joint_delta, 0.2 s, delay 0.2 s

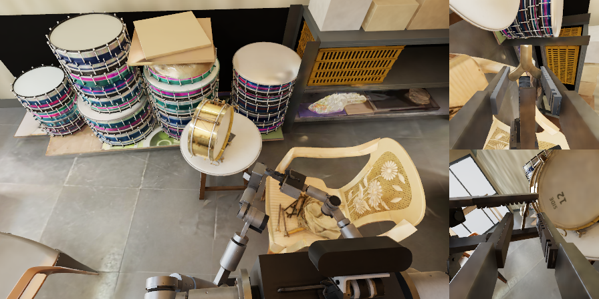R joints 120 -89 -111 -62 102 39 -59, 521 9 364, 54 84 0, 71 -46 -53, 22. L joints -88 -119 136 -106 35 61 -95, 530 24 364, 81 -39 -45, 38 -24 89, 31. Camera -46 230 1328, 58 -4 -81, -7 -100 1

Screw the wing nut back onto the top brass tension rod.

R500491501505503493489499 L500500500500500500500469
